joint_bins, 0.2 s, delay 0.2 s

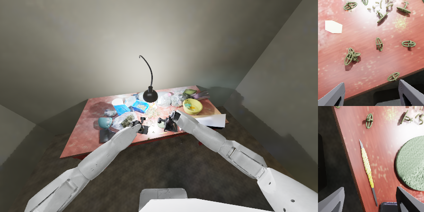R joints -37 -27 57 81 12 -40 61, 585 -10 106, 5 36 -93, 100 -9 2, 60. L joints 19 40 -42 -100 88 53 -51, 555 188 113, 37 -7 -93, -18 -98 0, 62. Torso joints -205. Base. Camera 158 58 837, 70 -2 -72, -2 -100 1

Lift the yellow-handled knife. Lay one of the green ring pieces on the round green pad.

120 135 141 117 141 145 140 113 149 132 102 135 147 110 126 121 129 128 128 128
